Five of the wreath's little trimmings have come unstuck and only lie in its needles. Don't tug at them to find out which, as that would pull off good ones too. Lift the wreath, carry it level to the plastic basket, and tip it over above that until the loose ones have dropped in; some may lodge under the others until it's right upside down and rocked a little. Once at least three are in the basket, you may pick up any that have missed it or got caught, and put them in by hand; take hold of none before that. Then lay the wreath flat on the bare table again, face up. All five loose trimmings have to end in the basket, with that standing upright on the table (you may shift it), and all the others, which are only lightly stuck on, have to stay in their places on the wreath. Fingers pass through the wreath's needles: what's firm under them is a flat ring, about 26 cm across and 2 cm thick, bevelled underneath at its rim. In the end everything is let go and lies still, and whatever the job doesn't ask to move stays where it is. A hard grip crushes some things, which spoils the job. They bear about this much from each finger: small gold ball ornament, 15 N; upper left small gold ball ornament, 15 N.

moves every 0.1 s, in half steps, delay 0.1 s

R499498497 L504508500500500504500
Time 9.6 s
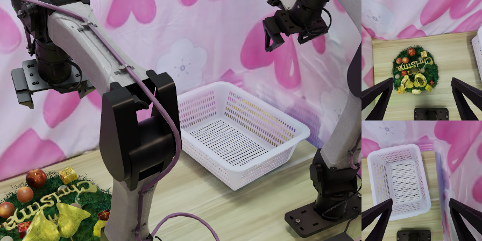C534 R565611496480588544590499543090 L442613437479588542591501542090

R500496494502500501500 L508516501500500511500
R502492486506500502500 L517536501498496525486
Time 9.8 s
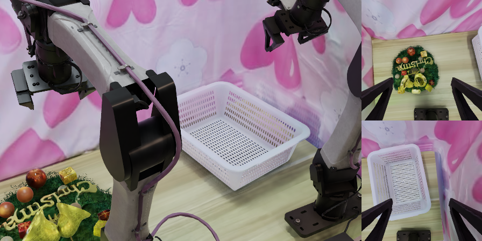C534 R565611496480588544590499543090 L442615436480589541591501542090

R500486478509500504500 L526542504499494539486
R500478468515500506500 L529550503496488552480
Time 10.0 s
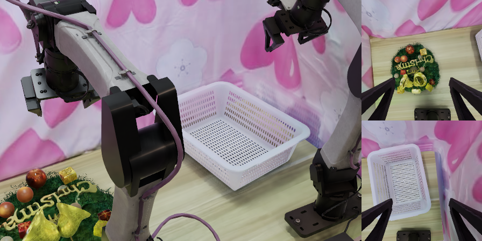C534 R565611496480587544590499543090 L446620436477589539592506539080

R499472461518500510500 L517552505492482562487
R497468455520500510500 L508554508486476566481
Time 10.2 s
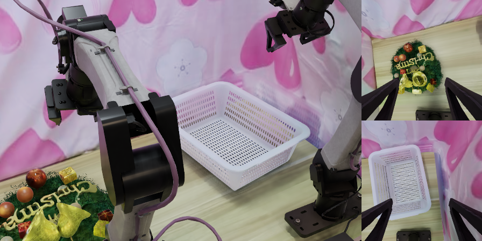C534 R566610493479586547591498542090 L452626436469588536592518535067

R496468453519500512500 L500552504481470566487
R492468451521498513500 L497550501476468564483
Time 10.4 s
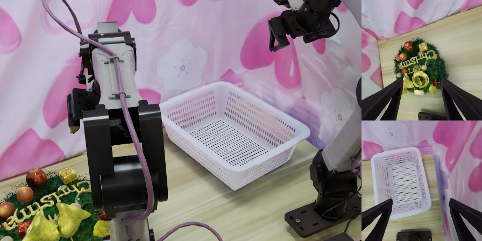C534 R566607489478583552591498542090 L455633437456585530588534533055

R491468449521498513500 L499554497470466561489
R489466448522498516500 L498560488464466556486
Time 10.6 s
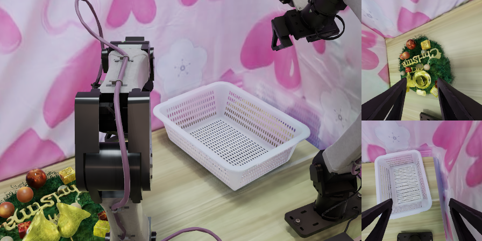C534 R567605485476579557591497542090 L458639438444580521581548532044

R491464449522498516500 L500562480459468552491
R493464449522498516500 L497570477456472549489
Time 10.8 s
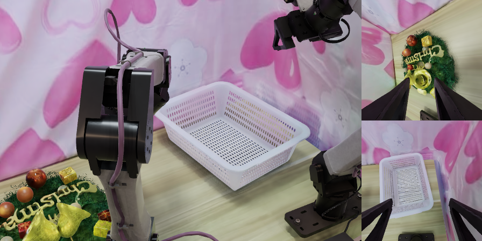C534 R566602481474575561591498542090 L460646439434575508573561530035

R492466451522498516500 L497574477454476548493
R493468454521500513500 L491578481461482547500
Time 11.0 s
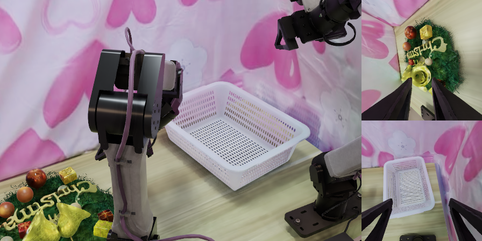C534 R566599476470570565590498543090 L461655438427568494565572525028

R494468456519502512500 L486580486470486546500
R501468461513504510500 L490572494479492539500
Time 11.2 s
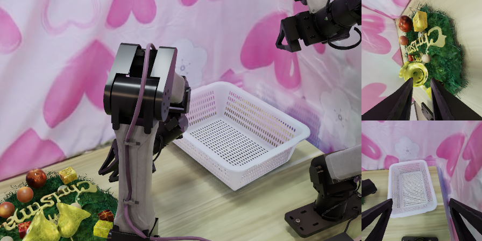C534 R565596471466564568589499545090 L461664436421559482556581518027

R507474468507508505500 L496568498484496534500
R512474472503510503500 L510552508492498525500
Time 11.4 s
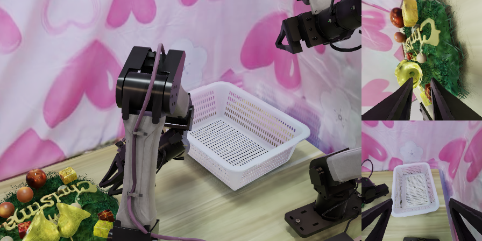C534 R564595467463562570588500547090 L460672435417550475549586512027

R514474471503510503500 L519538517499502517500
R522482483502516501500 L517518516504502512500
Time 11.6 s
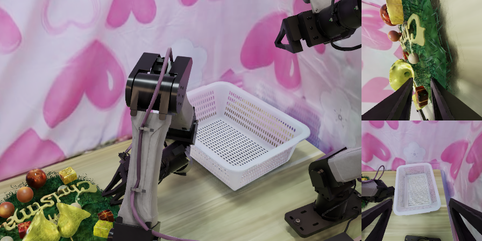C534 R563593465461561569587500549090 L461678435415545473544589510027

R524490490500516500500 L513504510502502510500
R524496499500518500500 L506496502499500508500
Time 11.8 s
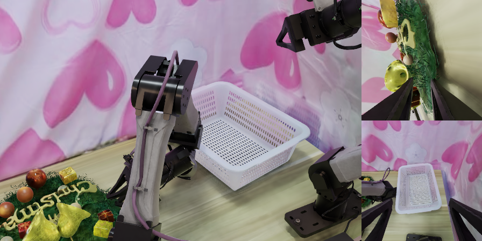C534 R563591462460560569587501550090 L463680437414545474543589512027

R522498505500516500500 L501492498495500507500
R516496504501510498500 L499490497493500506500
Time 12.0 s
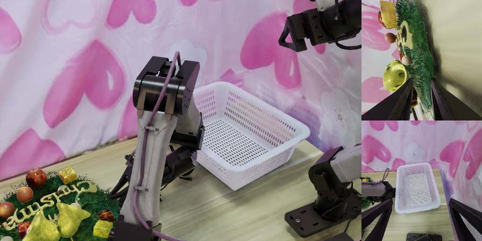C534 R564591462462560570588501547090 L464681437414545475543589514027

R511496505503508499500 L497490497493502506500
R509494504503506499500 L497490497493502506500
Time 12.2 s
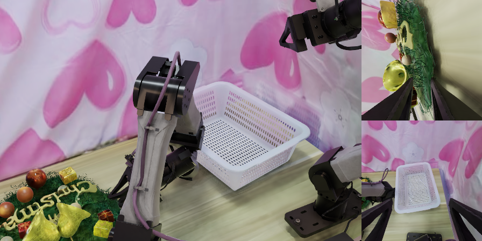C534 R565592462463561570589501546090 L464681437414545475543589514027

R509494504502506501500 L498488495493502506500
R507494503 L498488495491502505500
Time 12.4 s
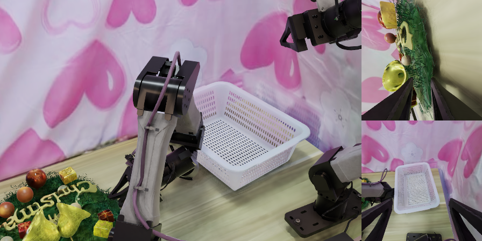C534 R565591462464561571589501545090 L464681437414545475543589514027

R504494502 L498488495491502507500
R500494500 L498488495491502507500
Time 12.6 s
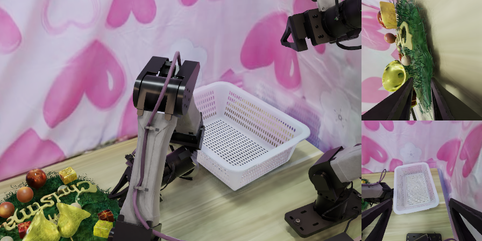C534 R566591463465561571590501543090 L464681437414545475543589514027

R500494500 L496488494491502507500
R502494501 L496488494491502507500
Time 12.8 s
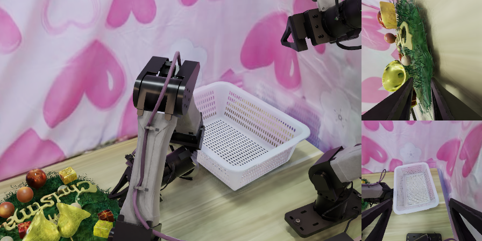C534 R566591463465561571590501543090 L464681437414545475543589515027

R502494501 L498488495491502507500
R500494500 L498488495491502507500
R498494499 L496488494491502507500
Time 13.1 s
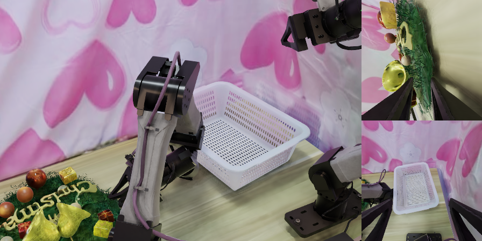C534 R566591463465561572590501543090 L464681437414545475543589514027

R498494499 L496488494491502505500
R500494500 L498488495491502505500
R500494500 L498488495491502507500
R500494500 L497486492491502507500
R498494499 L497486492491502507500
R498494499 L497486492491502507500
R498494499 L497486492491502507500
R500494500 L497486492491502507500
R500494500 L496486494491502507500
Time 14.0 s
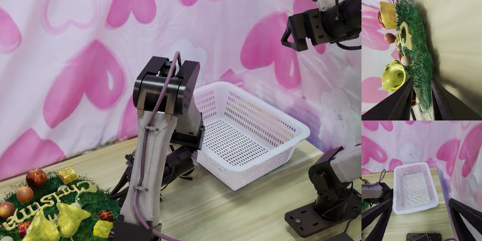C534 R566591463465561572590501543090 L464681437414545475543589515027

R500494500 L496488494491500505500
R500494500 L496490498494502504500
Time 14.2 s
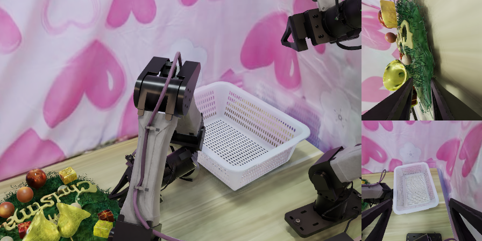C534 R566591463465561572590501543090 L464681437414544475542590513027

R500494500 L498490499
R500494500 L498492499
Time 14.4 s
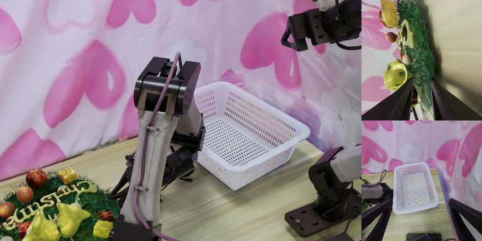C534 R566591463465561572590501543090 L464681437414544474542590513027

R500494500 L498492499
R498494499 L498498499
R498494499 L501506498
R500494500 L498520499497500501500
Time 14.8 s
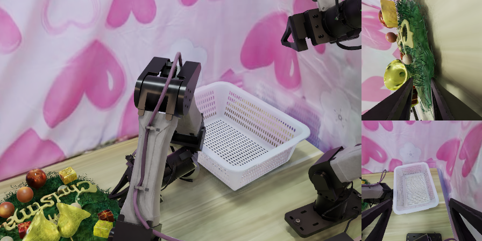C534 R566591463465561572590501543090 L464681437414543474542590513027

R500494500 L494530500
R500494500 L487534499506498496500
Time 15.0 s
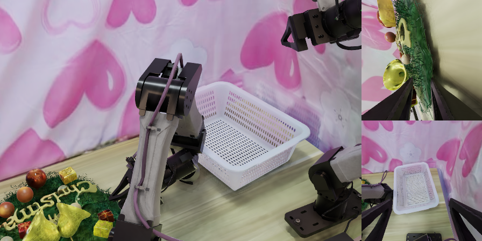C534 R566591463465561571590501543090 L464682436413542474541591511027

R500494500 L482534501511496494500
R500494500 L474522496509496495500
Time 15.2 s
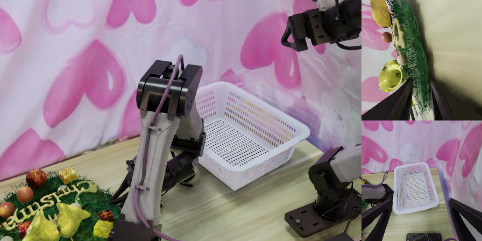C534 R566591463465561571590501543090 L464684436413543475541590512026

R500494500 L466522492507496494500
R500494500 L464522492507496494500
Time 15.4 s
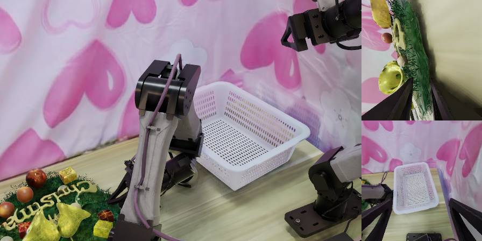C534 R566591463465561571590501543090 L462684436413543475541591512026

R500494500 L468520493508496492500
R500494500 L477520497508496492500
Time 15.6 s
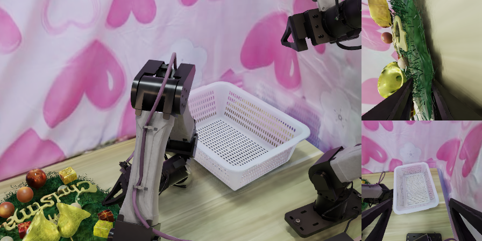C534 R566591463465561571590501543090 L459684435413542475540591512026

R502494501 L485520500508496492500
R502496501 L493520501508496492474
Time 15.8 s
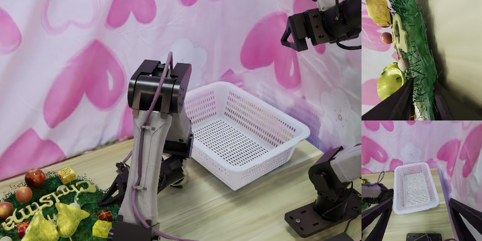C534 R565591463465560571590501544090 L457684434413542475540591511026

L495520502508496490474
L496516500508496492490
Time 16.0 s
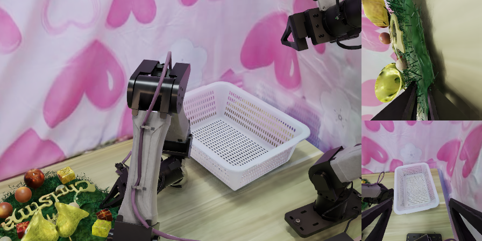C534 R565591463465560571590501544090 L457685435413543475541590512011

L496516500507496494490
L496514500507496494490
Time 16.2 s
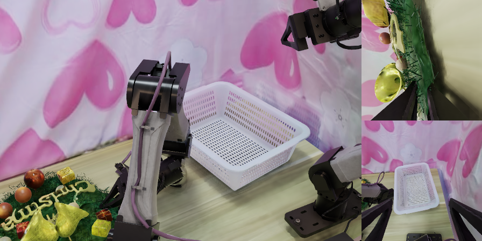C534 R565591463465560571590501544090 L457685435413543475541590512010

L496514500507496494490
L496514500507496494490
L496514500507496494490
L496514500507496494490
L496514500507496494490
L496514500507496494490
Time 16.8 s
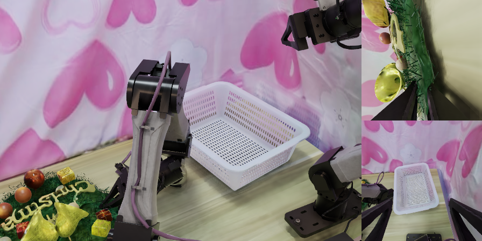C534 R566591463465560572590501543090 L457685435413543475542590512010

L496514500507496494490
L496514500507496494490
L492496494501496498490
L488478488495498502490
L482438486487502505490
L477398482478506510490
L479348483477518514490
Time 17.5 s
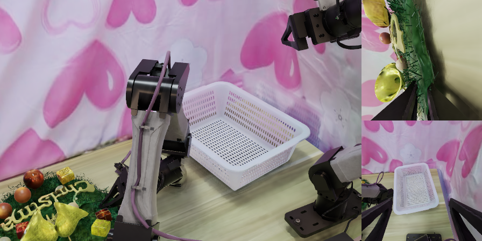C534 R566591463465560572590501543090 L457684434414543474542590512010

L481314483473530517490
L489312480477550519490
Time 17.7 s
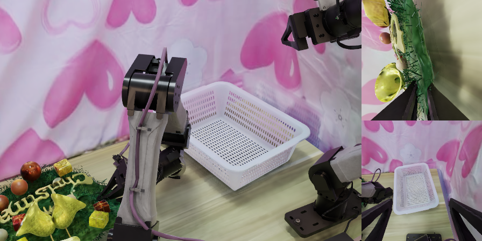C534 R566591463465560572590501543090 L457675434413543475542590512010

L495322476479566519490
L500348470481574520490
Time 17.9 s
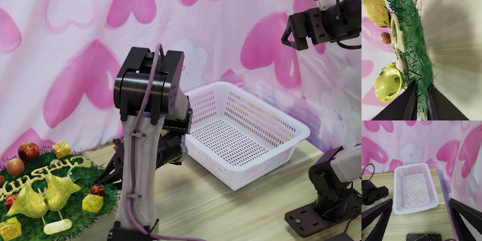C534 R566591463465560572590501543090 L457663433411543484542590508010

L497368471483574521490
L493384471484572524490
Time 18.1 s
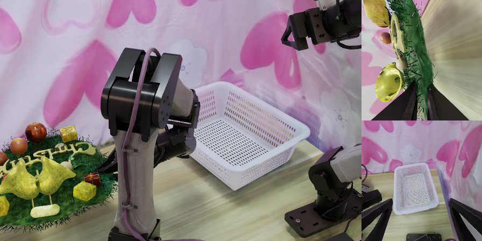C534 R566591463465560572590501543090 L458653430410543499543590501010

L490392472485570526490
L498400480491566527491
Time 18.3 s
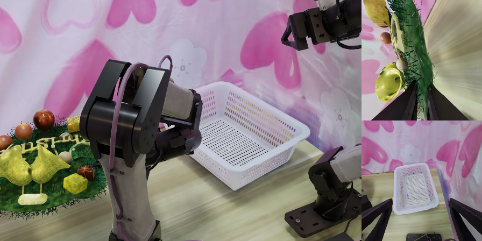C534 R566591463465560572590501543090 L459646426411543514543590493010

L506406485496564526491
L528418501501564524491
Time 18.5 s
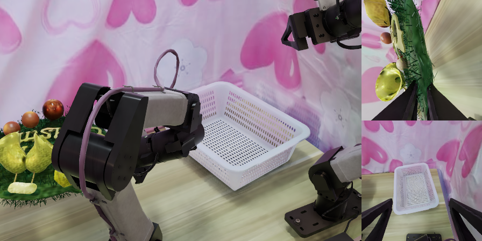C534 R566591463465560572590501543090 L460640424415544529542590487010

L543428511506562522491
L572442534511558520491
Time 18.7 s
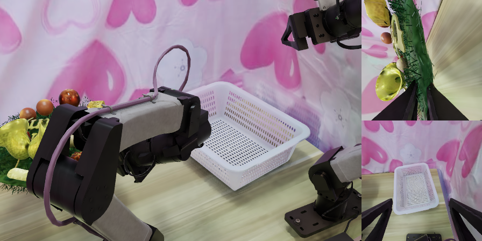C534 R566591463465560572590501543090 L463636423421544543539590480010

L594450550517554516491
L615456567523546512491
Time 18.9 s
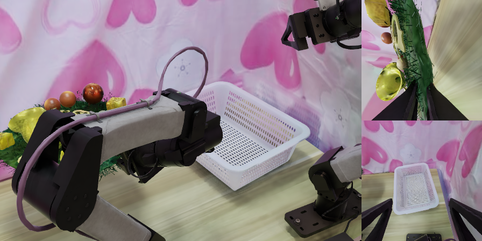C534 R566591463465560572590501543090 L470635425429544555534590472010

L626462576527540507491
L636468585530536502491
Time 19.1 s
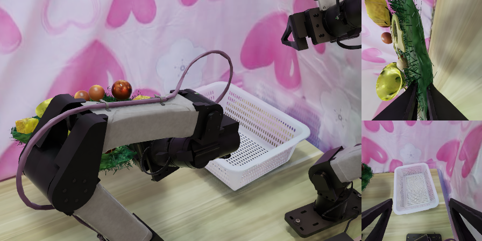C534 R566591463465560572590501543090 L479636429435543563527590466009

L641470589532534496491
L644466592532534496491
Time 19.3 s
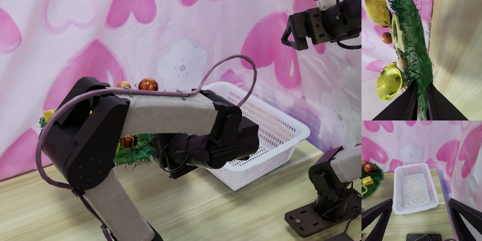C534 R566591463465560572590501543090 L490637434442543569523590464009

L647464594533532494491
L647460596533532494491
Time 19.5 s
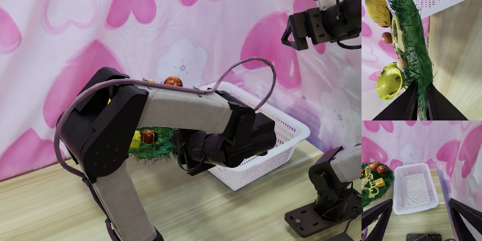C534 R566591463465560572590501543090 L500639439448543574521590462009

L647456596534532492491
L644450597534534490491
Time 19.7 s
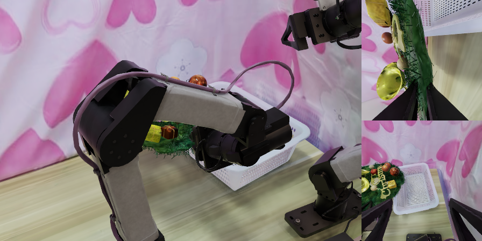C534 R566591463465560572590501543090 L511641445456543579518590461009

L646448597534536486491
L645446599533538483492
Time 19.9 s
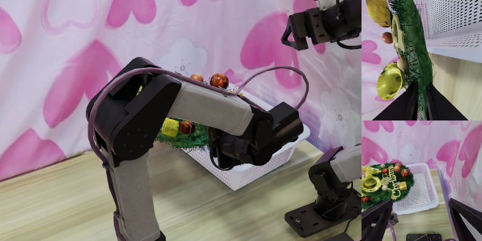C534 R566591463465560572590501543090 L520643451463541583513591461009

L645446599529540482492
L633446597527540481492
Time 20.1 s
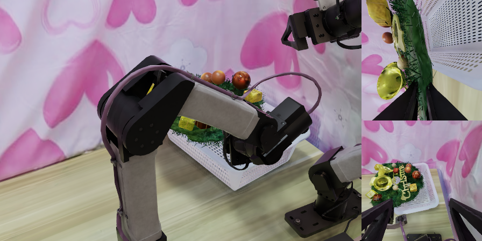C534 R566591463465560572590501543090 L530645456472540587508592461009

L623442595526536478492
L598436586526528478492
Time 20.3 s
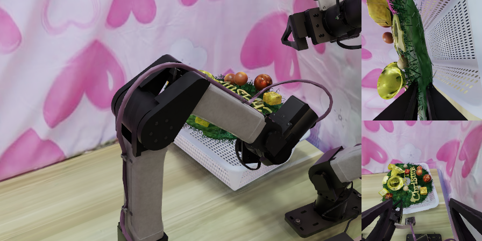C534 R566591463465560572590501543090 L539648461482541590502591459009

L582432579527520477492
L558428563525512476492
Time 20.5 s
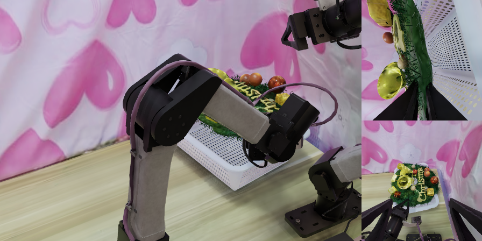C534 R566591463465560572590501543090 L545650466488541590498591458008

L541428552525506476492
L529424540525500476492
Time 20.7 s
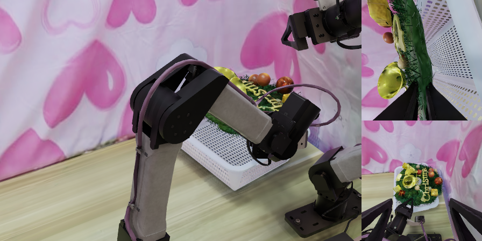C534 R566591463465560572590501543090 L548651468492542591496591458008

L524422536526498474492
L523420533527496472492
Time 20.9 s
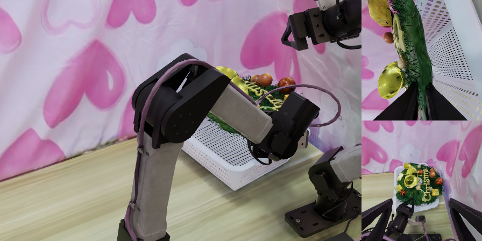C534 R566591463465560572590501543090 L549651469492542591494591458008

L521420533527496472492
L521420533527496472492
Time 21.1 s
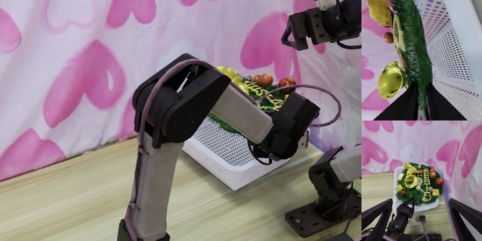C534 R566591463465560572590501543090 L549651469493541591494591458008

L519420532525496471492
L519420532525496471492
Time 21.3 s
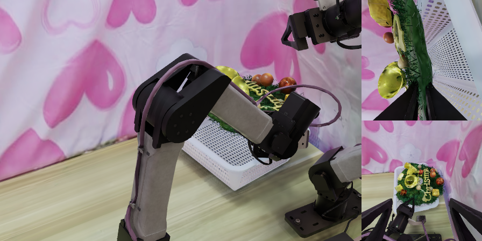C534 R566591463465560572590501543090 L549651469493541591494591458008

L519422532524496473493
L519422532524496473493
L517420531524496473493
L517422531524496473493
L517422531524496473493
L517422531524496473493
L517422531524496473493
L516422530524494473493
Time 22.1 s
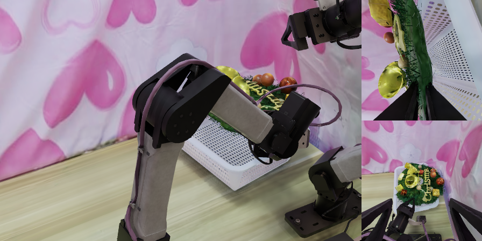C534 R566591463465560572590501543090 L549651470493541591495591458008

L517426527524496473493
L516438520523496477493
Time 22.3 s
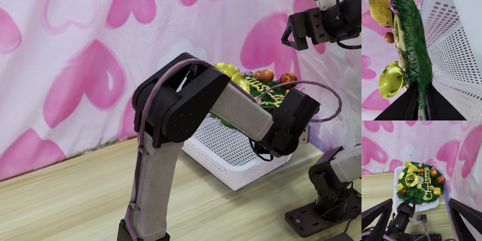C534 R566591463465560572590501543090 L550648471494540592497592460008

L511448515519496480493
L509450515518496482493
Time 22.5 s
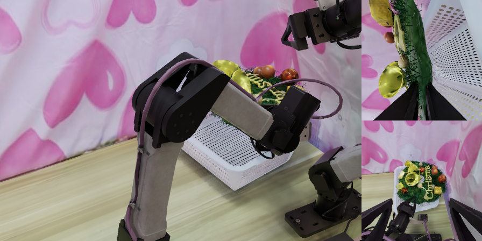C534 R566591463465560572590501543090 L550647471494539592498592461008

L508452512518496482493
L508452512518496482493
